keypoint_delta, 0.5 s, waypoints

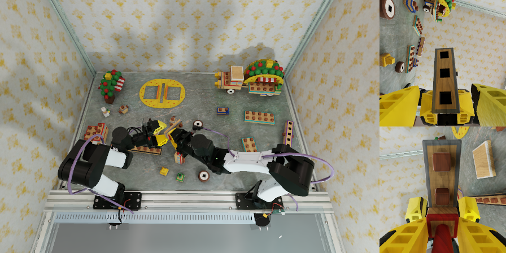R -68 774 392, -75 25 61, 12 96 -25, 31. L -99 784 419, 94 -2 33, -11 -96 25, 62. Camera 954, 1 87 49, 100 -1 0

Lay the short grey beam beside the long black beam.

R500500500504529492496470508 L523500508500503499501494501
